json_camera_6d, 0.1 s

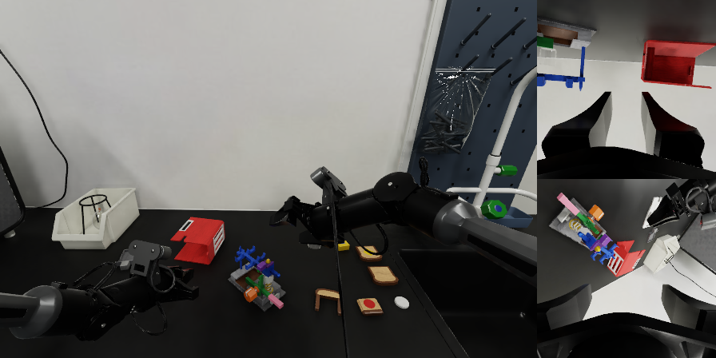R 45 103 527, -70 34 63, -70 -49 -51, 85. L -198 218 594, 36 0 93, -93 -5 36, 27. Camera 531, 0 -92 -39
{"right": {"position": [0.045, 0.103, 0.527], "rotation": [-0.136, 0.799, -0.586, -0.703, -0.495, -0.511], "gripper": 0.085}, "left": {"position": [-0.198, 0.218, 0.594], "rotation": [-0.051, 0.999, 0.018, -0.933, -0.054, 0.357], "gripper": 0.027}}

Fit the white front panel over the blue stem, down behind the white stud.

{"right": {"position": [0.037, 0.064, 0.513], "rotation": [-0.254, 0.707, -0.660, -0.539, -0.670, -0.510], "gripper": 0.085}, "left": {"position": [-0.234, 0.212, 0.610], "rotation": [-0.040, 0.999, 0.030, -0.971, -0.046, 0.235], "gripper": 0.027}}
